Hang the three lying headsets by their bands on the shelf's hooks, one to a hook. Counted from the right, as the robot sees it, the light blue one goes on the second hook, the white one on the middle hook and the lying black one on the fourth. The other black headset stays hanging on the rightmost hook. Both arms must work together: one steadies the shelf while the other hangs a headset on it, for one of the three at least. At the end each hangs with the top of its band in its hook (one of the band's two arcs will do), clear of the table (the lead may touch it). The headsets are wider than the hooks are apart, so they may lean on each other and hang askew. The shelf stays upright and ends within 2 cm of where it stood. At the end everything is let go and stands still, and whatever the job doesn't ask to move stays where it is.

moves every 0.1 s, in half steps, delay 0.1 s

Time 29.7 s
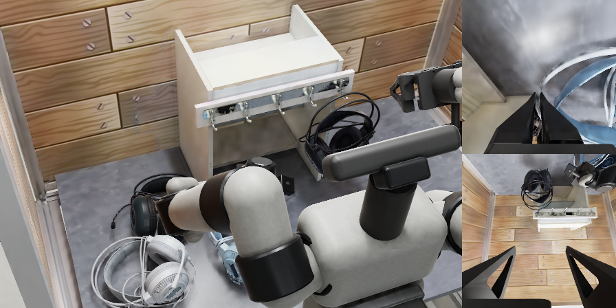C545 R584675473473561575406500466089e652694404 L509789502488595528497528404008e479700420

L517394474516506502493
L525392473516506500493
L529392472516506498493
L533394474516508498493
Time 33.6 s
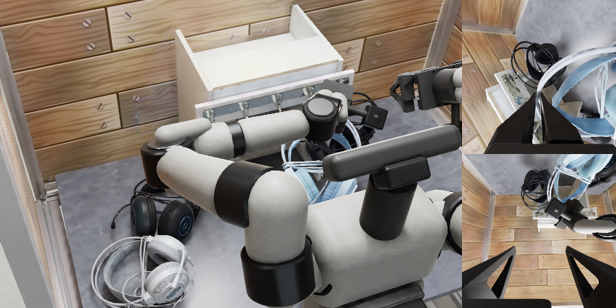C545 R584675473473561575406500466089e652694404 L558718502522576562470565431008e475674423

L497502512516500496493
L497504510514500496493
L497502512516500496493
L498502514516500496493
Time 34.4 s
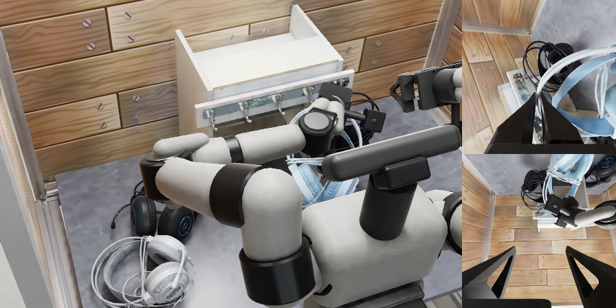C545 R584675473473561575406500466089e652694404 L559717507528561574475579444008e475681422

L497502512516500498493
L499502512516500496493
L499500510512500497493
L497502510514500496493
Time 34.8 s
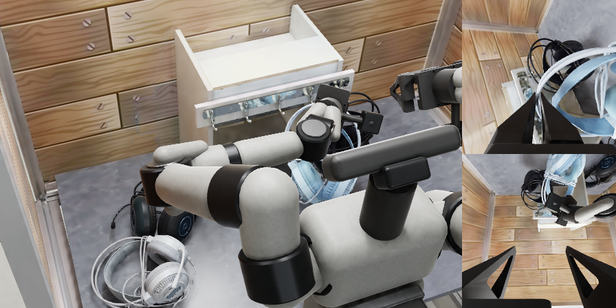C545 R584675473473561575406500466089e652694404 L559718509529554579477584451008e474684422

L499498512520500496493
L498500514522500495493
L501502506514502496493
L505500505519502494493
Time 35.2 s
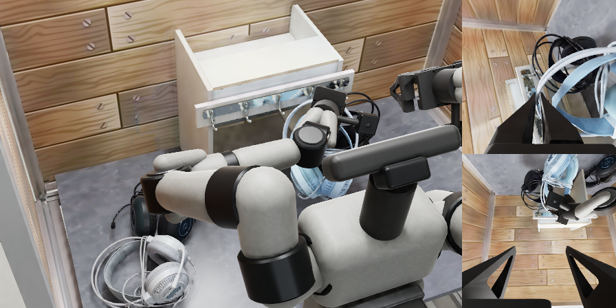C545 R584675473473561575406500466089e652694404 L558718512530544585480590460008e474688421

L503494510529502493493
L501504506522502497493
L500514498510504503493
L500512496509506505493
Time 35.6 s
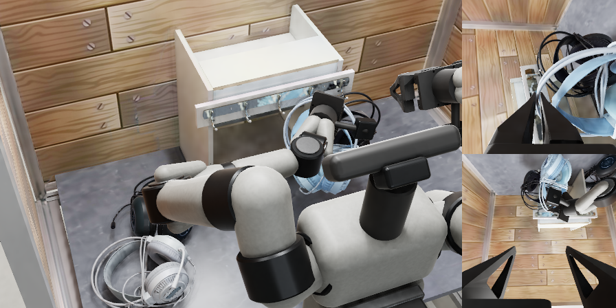C545 R584675473473561575406500466089e652694404 L558718514532531589484595473008e475693420

L496514496509506507493
L494512499505504507493
L500500500500500500493
L500500500500500500493
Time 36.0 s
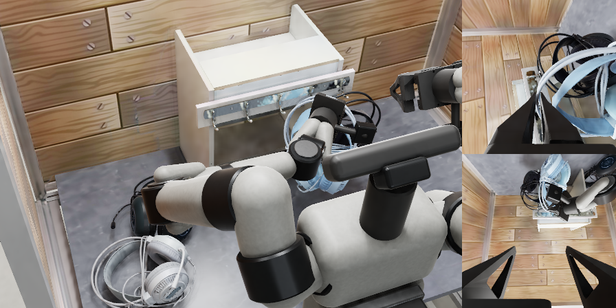C545 R584675473473561575406500466089e652694404 L559718513535528590481596478008e474693419

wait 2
L498506498
L500510496
L500512496
L498512498
L498514498
L500500500
hold
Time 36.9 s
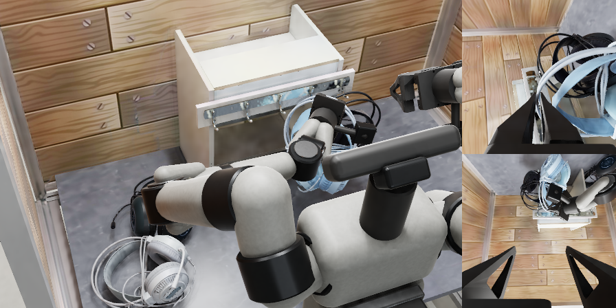C545 R584675473473561575406500466089e652694404 L559718513535527590481596479008e474693419

hold
L502504498
L500508496502502502493
L497510494
L498512496502502504493
L498508496504504504493
L496504498507504505493
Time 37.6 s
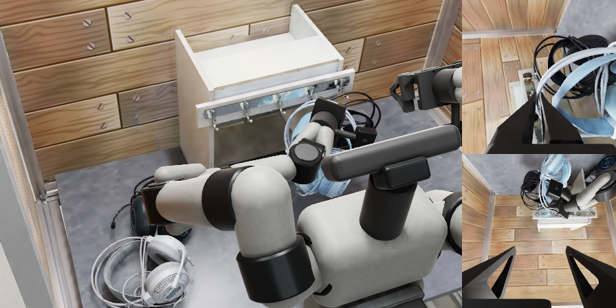C545 R584675473473561575406500466089e652694404 L559720512536528589479595478008e474693419

L496506498505504505493
L496508498504504504493
L496512498504504504493
L496510498
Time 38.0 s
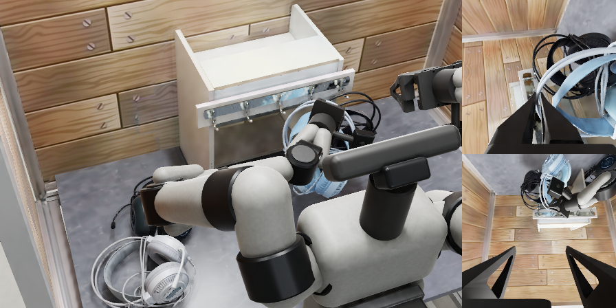C545 R584675473473561575406500466089e652694404 L559721512538526589477595481008e474693419

L496510498502502504493
L498510496
L498512496500502504493
L498512496500502504493
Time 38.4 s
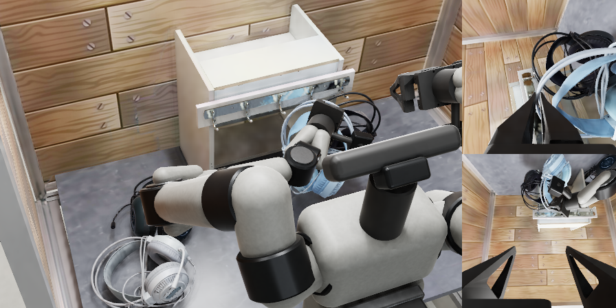C545 R584675473473561575406500466089e652694404 L558722512538525589476595483008e474693418

L498516496
L498518496
L498514496
L500512496
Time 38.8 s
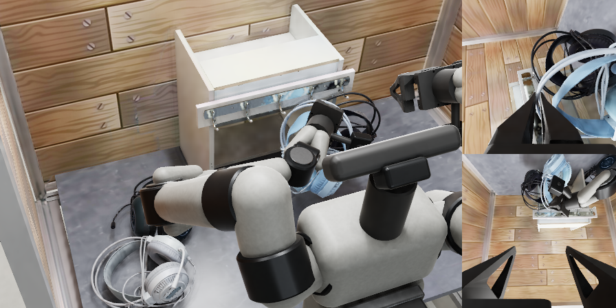C545 R584675473473561575406500466089e652694404 L558722513538525589475595484008e474693418

L499510494
L499510494
L499510494
L500510496
L499510494
L500510496
L500510496
L500508496
L500510496
L500508496
L500508496
L502508496
L500508496
L500508496
L500508496
L500508496
L500508496
L500508496
L502506498
L502506498
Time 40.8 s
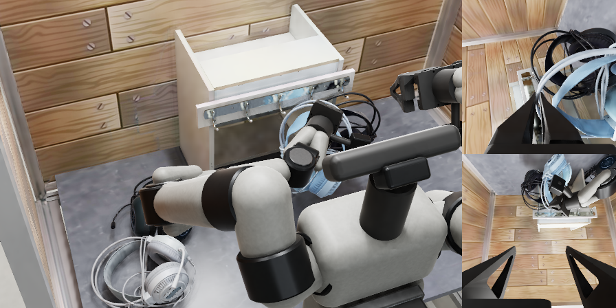C545 R584675473473561575406500466089e652694404 L558722513538524589474595485008e474693418

L500506498
L502506498
L502506498
L502506498500500500525
L502506498500500500525
L500502500500500500519
L499490506
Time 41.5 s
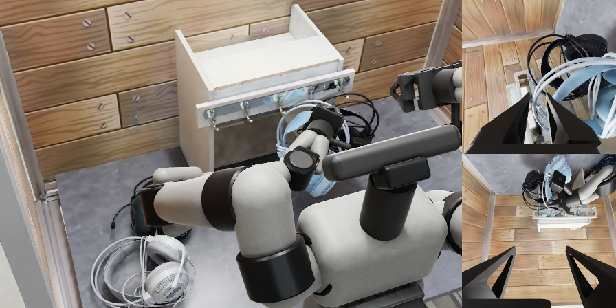C545 R584675473473561575406500466089e652694404 L558724511539526589473595484029e474693418

L497490506
L497490506
L497490506
L497490506
L497490506
L498494504
L498496504
L498496502
L498494502
L498494504
L498496504
L498496502
L498496502
L498496502
L498496502
L498496502
L498496502
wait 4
R499502508496506502460 L494496485
R500506518493510507460 L486490469
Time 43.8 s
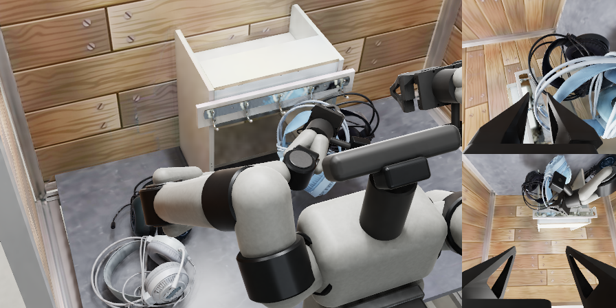C545 R584674473473560575406499466082e652694404 L558724511538525589473595484030e473693418

R499510528487516510461 L479488454498498500500
R500516534483518510481 L473488445496496502500
R500514536483520512500e499498528 L465496456489484505500
R500514536483520512500e499498526 L456506471483474508500
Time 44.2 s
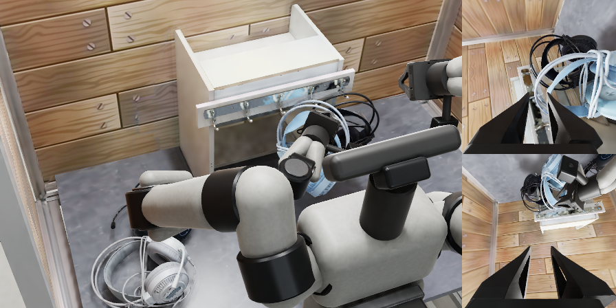C545 R584677478476566571403489477035e652692407 L553722503535528589474595481030e468690414

R498504532487520512500 L449514476481470506500
R500504532485520512500 L443518475479470507500
R500510534483520512500 L435526475476472505500
R502510534485520510500 L435524477478474503500
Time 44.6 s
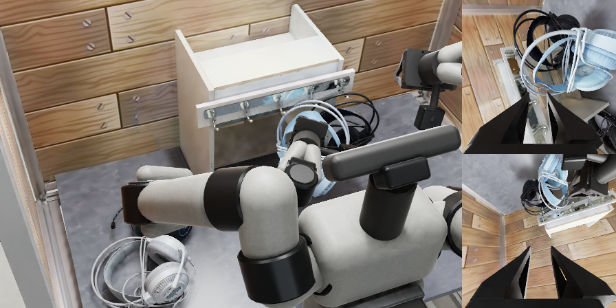C545 R583679485479571567403478492035e652691411 L542725498514542590476589462030e467686413

R501510524491512505500 L452518484486482502500
R501510522491512505500 L454520481486482502500
R501510526487516510500 L443524476482478502500
R503510526489514507500 L449522480484482502500
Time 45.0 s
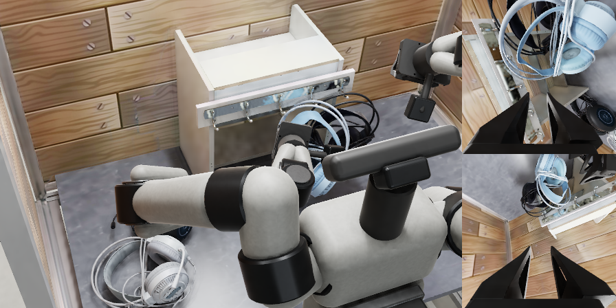C545 R583680490481575563404472504035e652689414 L530729495500552586482584449030e464684411

R503510524489514507500 L448522482486482500500
R501510526487516508500 L441526479484478498500
R501512524489514507500 L445524480484480500500
R501512522489512507500 L446522482484480498500
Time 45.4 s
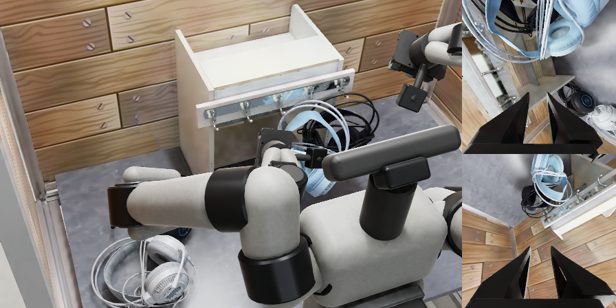C545 R583681494482579559406468514035e652686416 L520733491489560580488579440030e462682409

R501512526487514510500 L441526479484478498500
R501510526489514507500 L442522483486478498500
R497510523489514507500 L443532478483480496500
R497510525487514508500 L437530479483478496500
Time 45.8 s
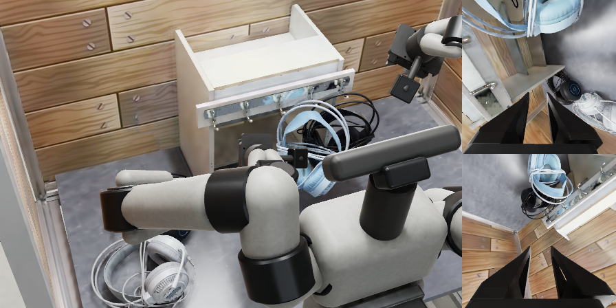C545 R583683500483582554411464526035e651684419 L507737488478568570499571430030e460682405

R501510524489514507500 L441530477485478496500
R499510522489514509500 L443530478485478496500
R497512525487514510500 L439534477483476494500
R499514522487512508500 L441530479485478494500
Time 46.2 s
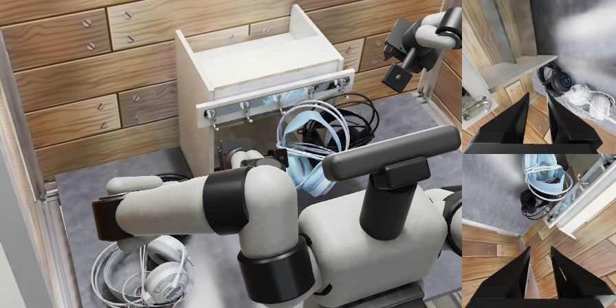C545 R584685505483585549416462538035e650682422 L496742485471575559513564424030e458682402

R497512523489512507500 L437534477483478496500
R495512525487514510500 L437536475483476494500
R495512523487514510500 L439532479485478494500
R495512523489514509500 L441534477485478494500
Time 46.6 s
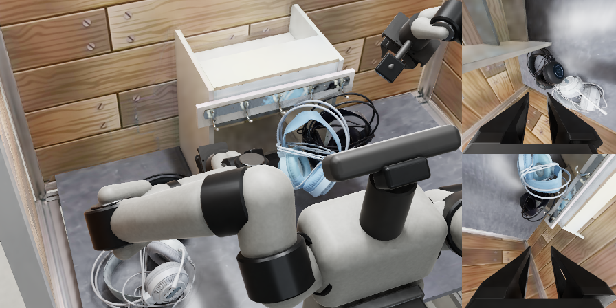C545 R583687509483589543422461549035e649679426 L483747482466582547527556422030e455683399

R495514525489514509500 L438538473485476492500
R497514523489512509500 L443534476487478491500
R494514521489512509500e496476517 L443536475485478492500
R493514525487516510500e494472519 L441538475485478492500
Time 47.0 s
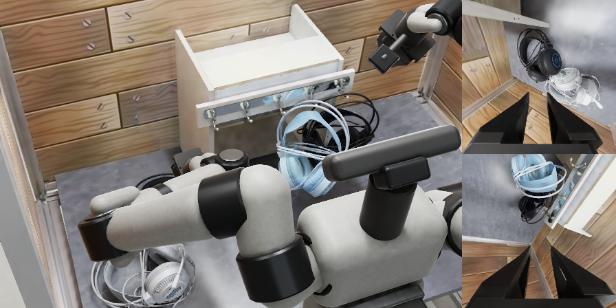C545 R583690514481591537429461559035e648676429 L471752478464587534542548423030e454685396

R490496519493512509500 L445534478487480491500
R491488525495512509500 L445536478487478489500
R491508525489514509500 L443538476487476489500
R493512523489514507500 L447536478489480491500
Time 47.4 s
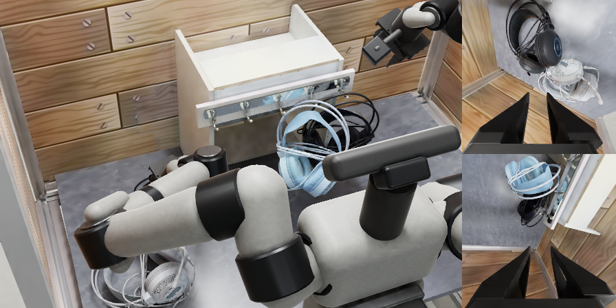C545 R581692518479592532438462569035e646672432 L459758475464591521557539427030e453686394

R493512523489514507500 L449538476489480489500
R489516525489514509500 L447542476488478487500
R491516523491514509500 L447538476489478489500e500502502
R488520521489514507500 L451540476488478487500e500502504
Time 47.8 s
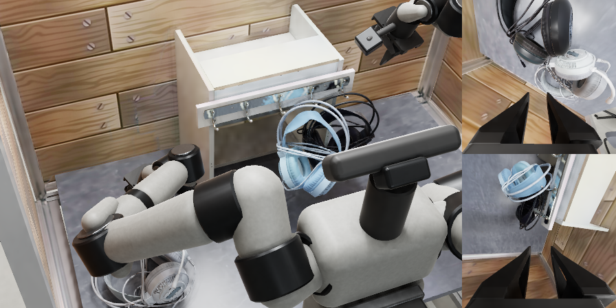C545 R580694523476593527447464577035e644668436 L447764471469595509570529435030e452688393

R488524521487514510500 L446536482491478489500
R488524521489514507500 L448530488493480491500
R486524522489514507500 L458538485492480487500
R484526522489514507500 L462550482492480485500
